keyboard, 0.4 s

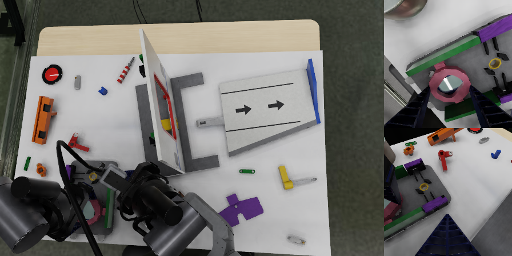R -273 823 70, -65 64 40, 53 0 85, 0. L -368 825 -19, -1 100 1, 46 0 89, 68. Camera 856, -13 97 21, 99 13 0

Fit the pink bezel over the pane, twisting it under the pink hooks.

L> f1 e5 x42
